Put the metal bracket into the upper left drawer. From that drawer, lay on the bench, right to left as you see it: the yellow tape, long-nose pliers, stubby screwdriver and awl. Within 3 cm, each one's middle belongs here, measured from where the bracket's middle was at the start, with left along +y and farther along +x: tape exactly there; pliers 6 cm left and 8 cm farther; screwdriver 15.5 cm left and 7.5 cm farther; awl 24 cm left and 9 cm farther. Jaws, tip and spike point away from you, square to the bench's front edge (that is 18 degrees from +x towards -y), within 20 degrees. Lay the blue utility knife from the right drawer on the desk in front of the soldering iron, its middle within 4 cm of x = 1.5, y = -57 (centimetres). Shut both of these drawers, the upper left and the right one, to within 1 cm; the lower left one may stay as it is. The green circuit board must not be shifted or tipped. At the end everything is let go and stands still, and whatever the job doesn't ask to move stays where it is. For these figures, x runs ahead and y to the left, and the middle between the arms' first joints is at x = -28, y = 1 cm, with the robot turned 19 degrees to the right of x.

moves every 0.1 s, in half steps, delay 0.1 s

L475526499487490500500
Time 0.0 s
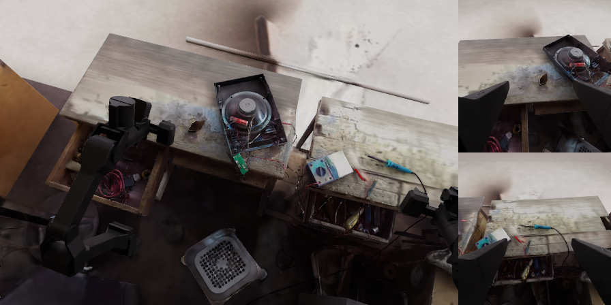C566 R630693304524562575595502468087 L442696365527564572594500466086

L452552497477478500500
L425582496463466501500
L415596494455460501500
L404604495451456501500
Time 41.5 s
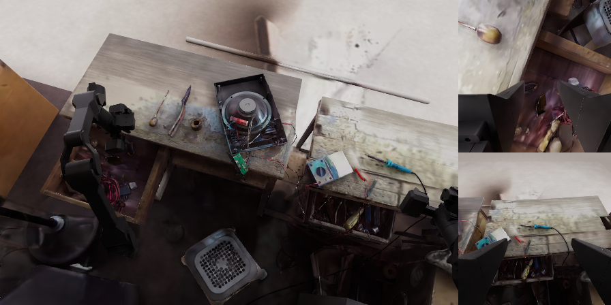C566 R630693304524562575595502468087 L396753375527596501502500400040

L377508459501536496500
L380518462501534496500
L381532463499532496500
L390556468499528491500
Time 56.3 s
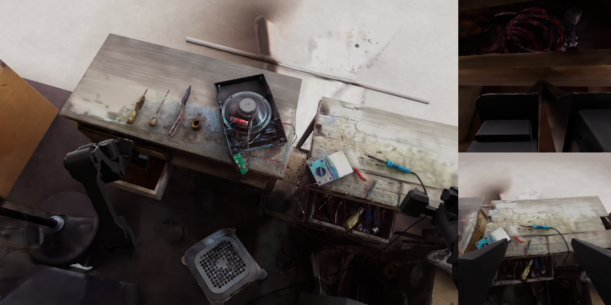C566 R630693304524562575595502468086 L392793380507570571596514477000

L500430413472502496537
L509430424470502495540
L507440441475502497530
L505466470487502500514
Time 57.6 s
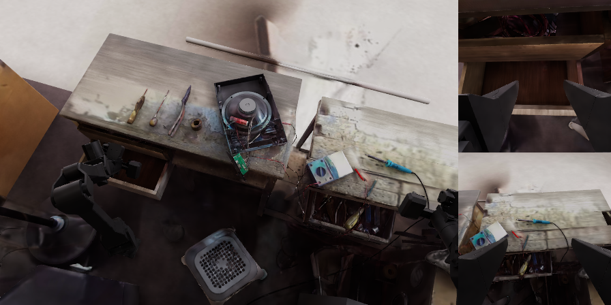C566 R633704303522568570595500469086 L393778364510583555596507473061

R529632485473494505500
R529630485473494505500
R528628487473492503500
R526628486473492503500
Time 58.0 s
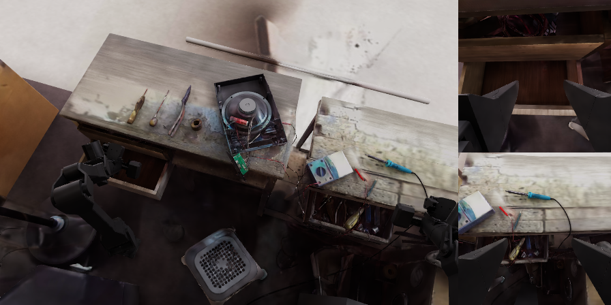C566 R639731300517581556596498474086 L393778364510583555596506473061

R521604489478494503500
R518580492482496502500
R508540496491498501500
R503514499
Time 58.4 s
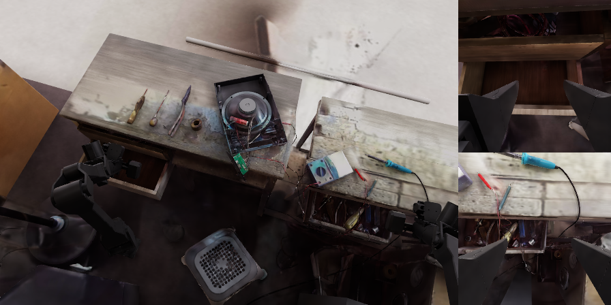C566 R642747298514588546597497478086 L393778364510583555596506473061

hold
hold
R494530504506498502491
R486560508511496506491
R478600509515494512485
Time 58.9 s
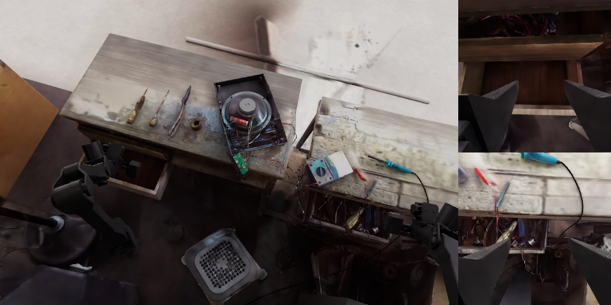C566 R640756299511586550598500479072 L393778364510583555596506473061

R476616514519492513487
R473624516520492514478
R472622518521492512493
R478598513517494511484
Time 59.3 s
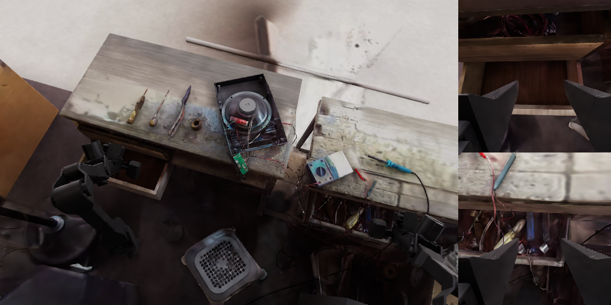C566 R635777301501580560598510484038 L393778364510583555596506473061

R482578508514494509500
R492538505507498505495
R497512503502500501506
hold
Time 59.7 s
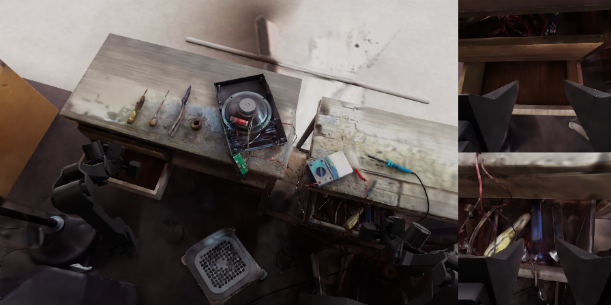C566 R633787302497576565598515487039 L393778364510583555596506473061

hold
hold
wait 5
R500520517500498500500
R500538534498496499500
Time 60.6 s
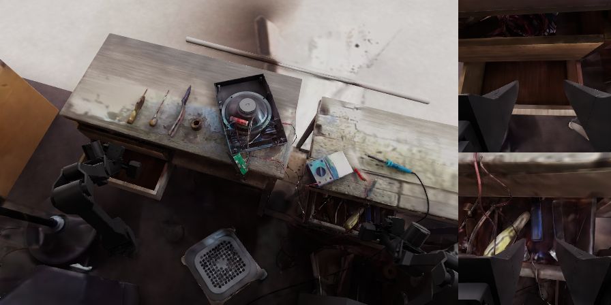C566 R633788303497576565598515487038 L393778364510583555596506473061

R498538535
R499528525
R501522522
R499522519
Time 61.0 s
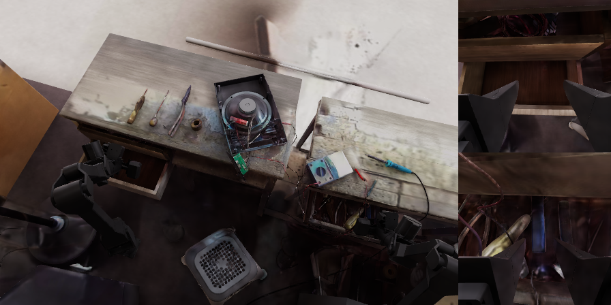C566 R633794309496577564598514489038 L393778364510583555596506473061

R499520519
R498522518
R500512511
R501504504
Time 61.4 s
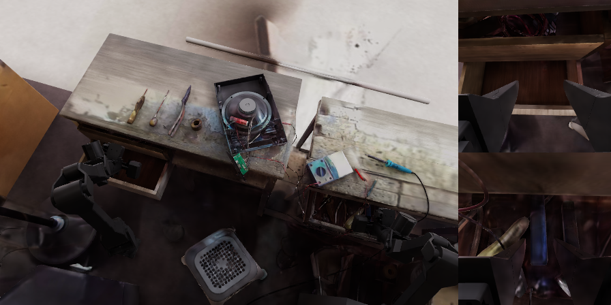C566 R632798313496577564598514488038 L393778364510583555596506473061

R500500500500498500463
R502498501500498500463
R502500501500500500477
R500500500499500502484
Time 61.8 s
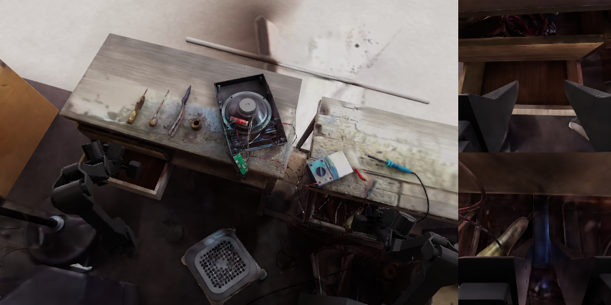C566 R633798313496577564598514489017 L393778364510583555596506473061

R500500500500500500484
R500500500500500500484
R499490491497500501490
R498476487496500501490
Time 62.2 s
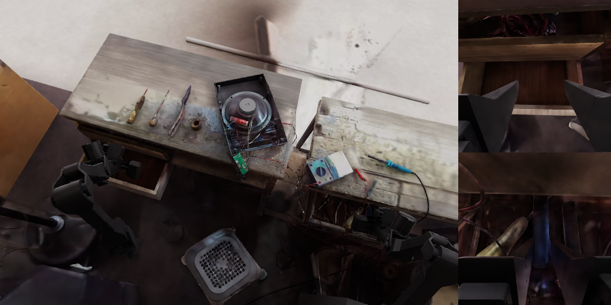C566 R632797312496577563598515488017 L393778364510583555596506473061

R497472473489498500490
R498472465487498502490
R494480451487498502490
R496482447489498500490
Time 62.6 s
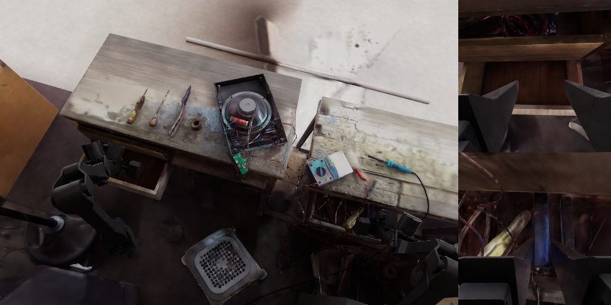C566 R632793305494582557598515488017 L393778364510583555596506473061

R495482445494498500490
R495480445496500501490
R495458460500500500490
R497434478506500500490
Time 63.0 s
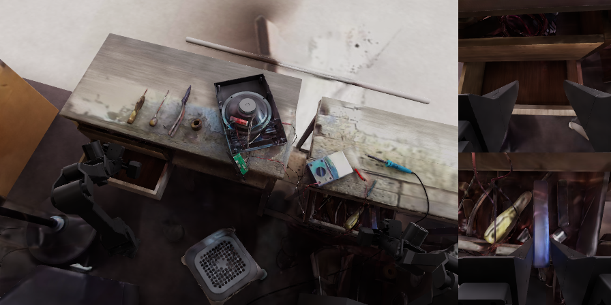C566 R631788295494584554598514488017 L393778364510583555596506473061

R499428491509500499490
R500434494509502499490
R501464498
R498488499
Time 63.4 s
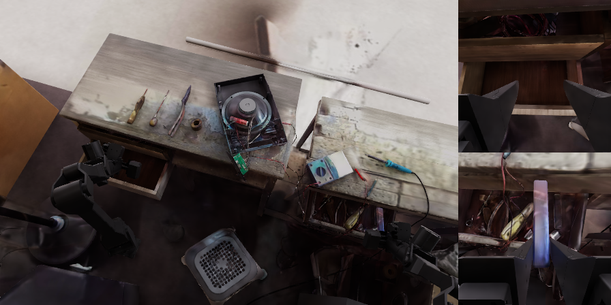C566 R631776294495581558598514489017 L393778364510583555596506473061

hold
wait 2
R506466500
R511434500
R531414531503500497490
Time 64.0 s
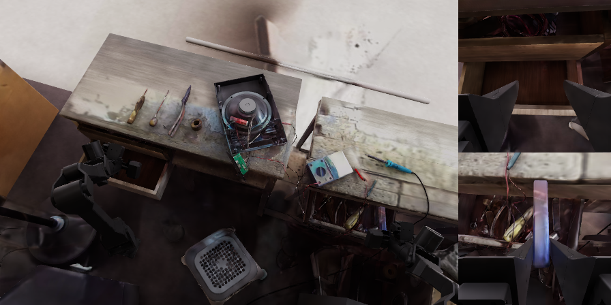C566 R632770293495581558598515488017 L393778364510583555596506473061

R547412558505500493490
R563440591509500488490
R565478607509500486490
R560512605509500488490
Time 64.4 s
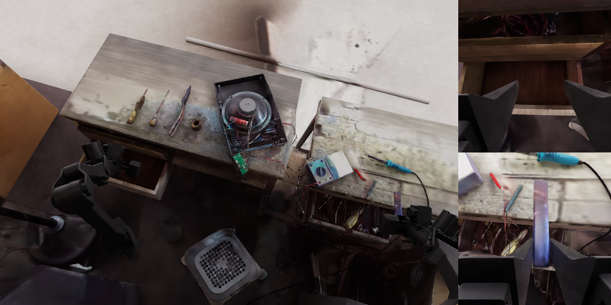C566 R643759309500579562599509489017 L393778364510583555596506473061

R555524595508502490490
R534538559504500495490
R517544530
R505538508
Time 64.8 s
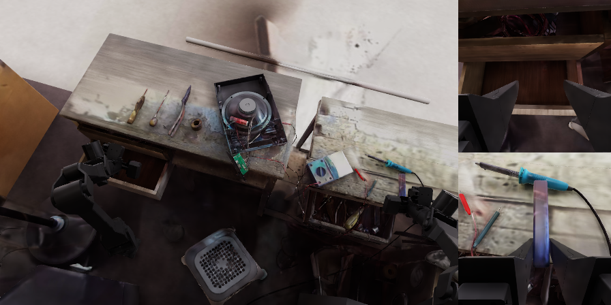C566 R650766322503577564599505489017 L393778364510583555596506473061

R501528503
R499514502
R500504500
hold
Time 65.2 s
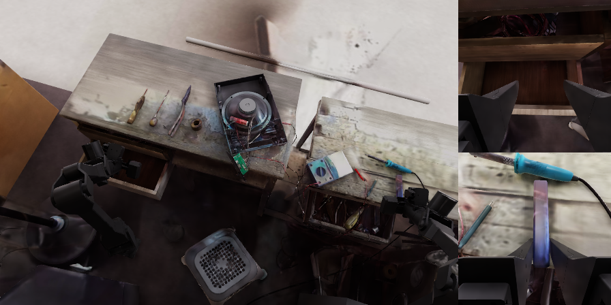C566 R650769323503577564599505489017 L393778364510583555596506473061

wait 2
R498502499500500500520
R502500501500500500520
R500502500500500500519
hold
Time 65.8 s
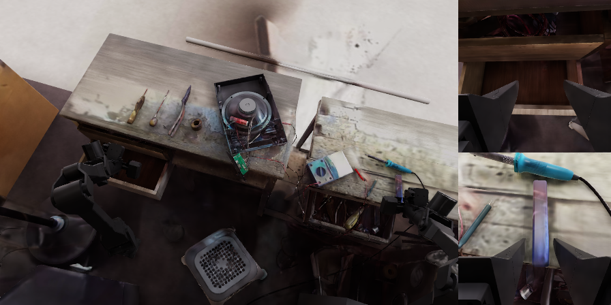C566 R650769322503577564599505489038 L393778364510583555596506473061

hold
hold
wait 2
R495474485
R489450471
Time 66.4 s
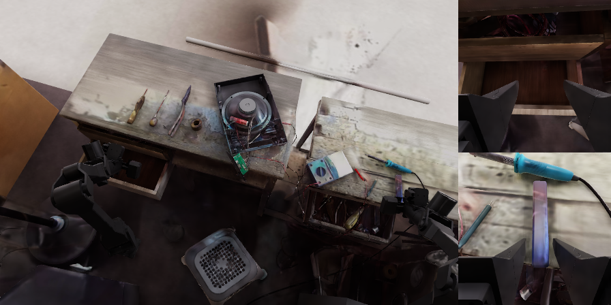C566 R650768322503577564599505489036 L393778364510583555596506473061

R480464437491510501487
R475488412480518501487
R468522395474522501480
R468544388474524501489
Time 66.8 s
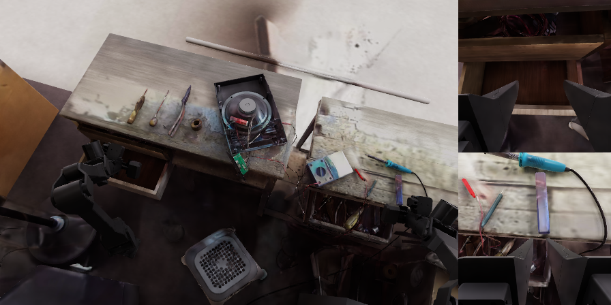C566 R646763306509583555598503479014 L393778364510583555596506473061

R470574402480518501487
R475590416487512500500
R479602435496504501500
R484608445
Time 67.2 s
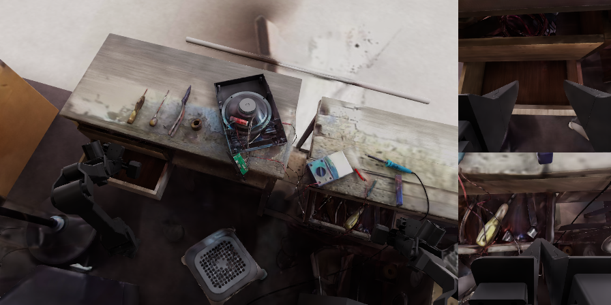C566 R640780289513588546595501470000 L393778364510583555596506473061

R492596465
R494582481
R497570497
R499564502
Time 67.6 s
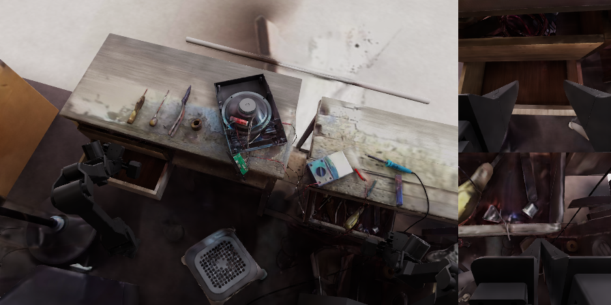C566 R639797284513588546595501470000 L393778364510583555596506473061

R501536503
R501510503
hold
hold
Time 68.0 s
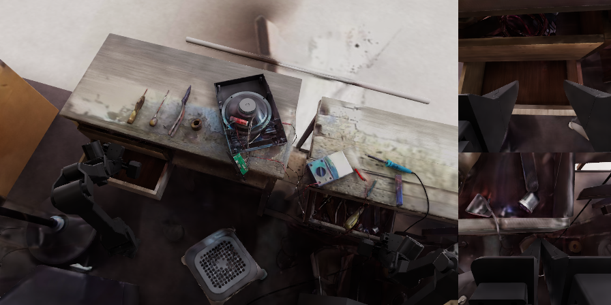C566 R639802284513588546595501470000 L393778364510583555596506473061

hold
hold
R504498508501502498500
R503498514503500497500
R506498517505500498500
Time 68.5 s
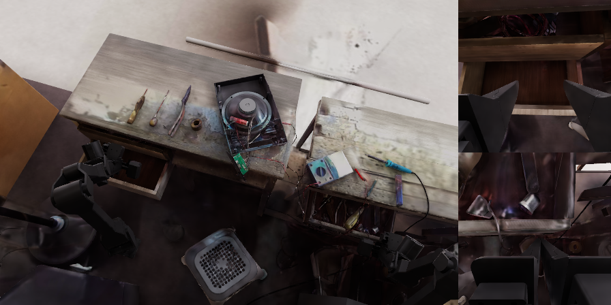C566 R639801286514587547595501470000 L393778364510583555596506473061

R505500515505500498500
R505498517507500498500
R505496521507500498500
R512494532514500497500
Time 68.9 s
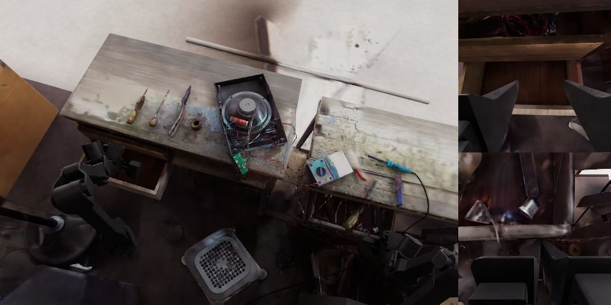C566 R640802288515586549595501470000 L393778364510583555596506473061

R513492541519500494500
R514492548524500492500
R519488554527500491500
R519488558529500491500
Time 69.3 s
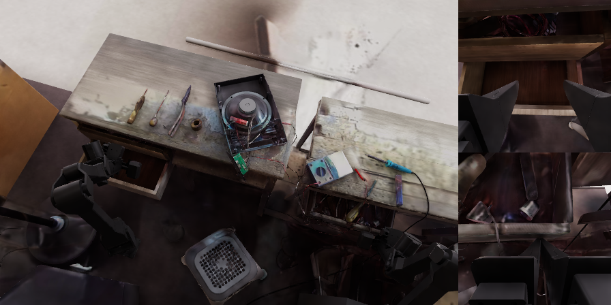C566 R642801297519576562595501470000 L393778364510583555596506473061

R519488558529500491500
R519488560526500493500
R521486559522500491500
R521486554515500493500
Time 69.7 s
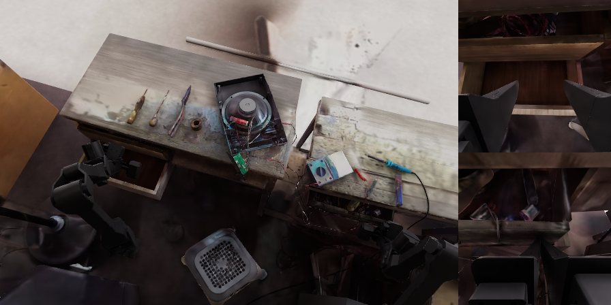C566 R645800306521566572596502470000 L393778364510583555596506473061

R516488549510500497500
R513490539507500498500
R510492531
R511492523
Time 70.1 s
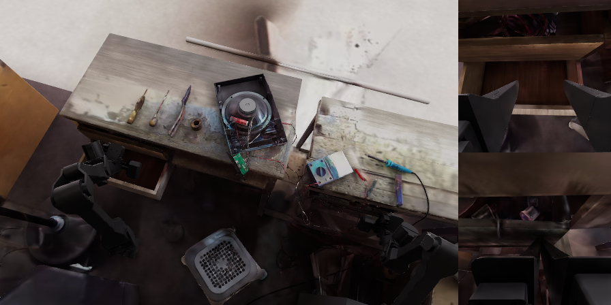C566 R647799313521562575596502471000 L393778364510583555596506473061

R509492522
R508494514
R506496507
R504496506
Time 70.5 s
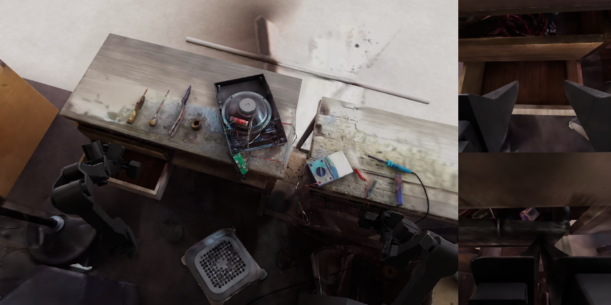C566 R647799315521563575596502471000 L393778364510583555596506473061

R504494506
R504494506
R505496504
R506494507
R504494506
R504494506
R505496504
R504494506
R504496506
R506494507
R506494507
R504496506
R504494506
R506494507
R507494505
R497492484
R492490463
R483480441496502501514
R480472433489502502514
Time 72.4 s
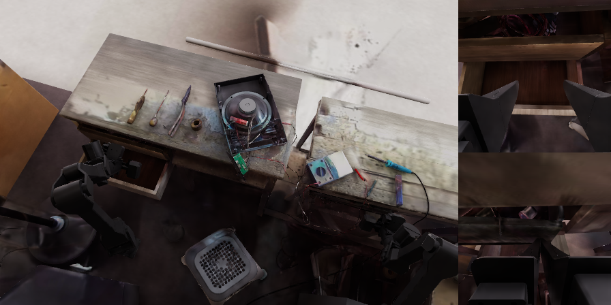C566 R647796309523562575595501470001 L393778364510583555596506473061

R482450434481500506540
R481438436474500507527
R481448446476500508533
R487460459481500506514
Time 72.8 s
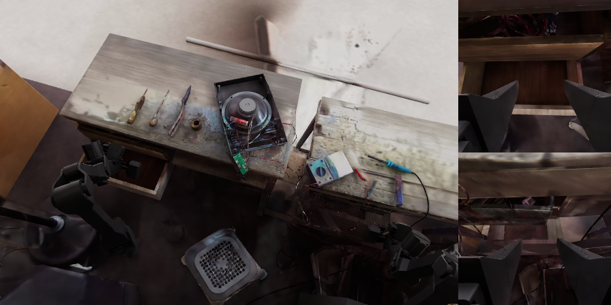C566 R642785296519574564595501470057 L393778364510583555596506473061

R494478481491500501508
R496494492
hold
hold
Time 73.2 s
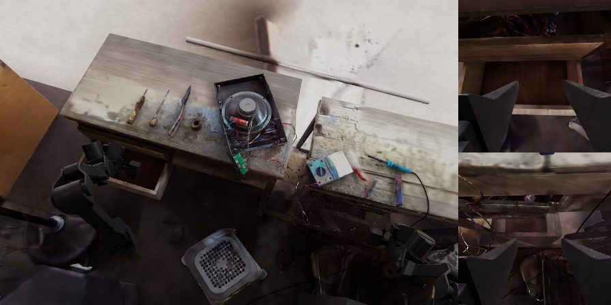C566 R642783295519576562595500470059 L393778364510583555596506473061

hold
hold
hold
hold
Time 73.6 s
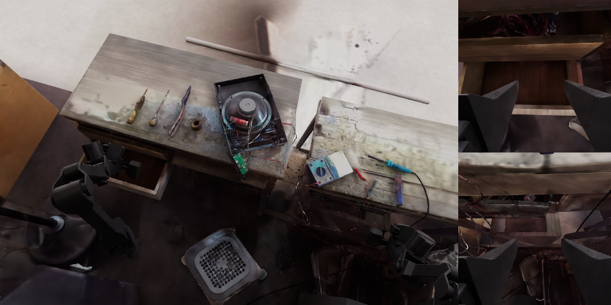C566 R642783295519576562595500470059 L393778364510583555596506473061

hold
hold
hold
hold
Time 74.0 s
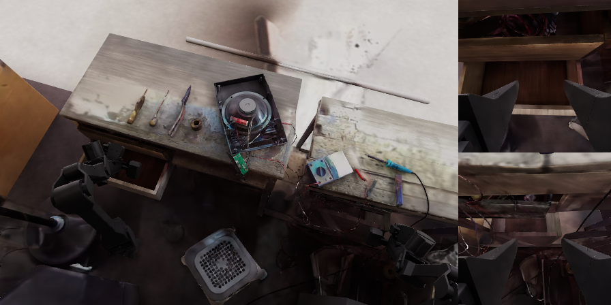C566 R642783295519576562595500470059 L393778364510583555596506473061

hold
hold
hold
hold
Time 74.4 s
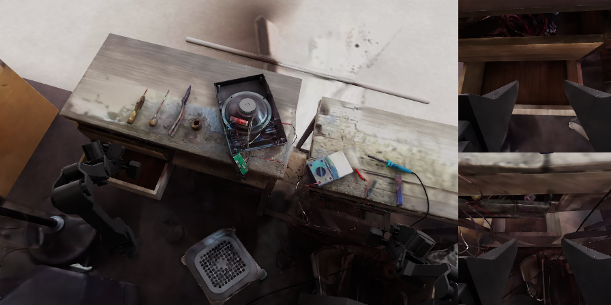C566 R642783295519576562595500470059 L393778364510583555596506473061

done
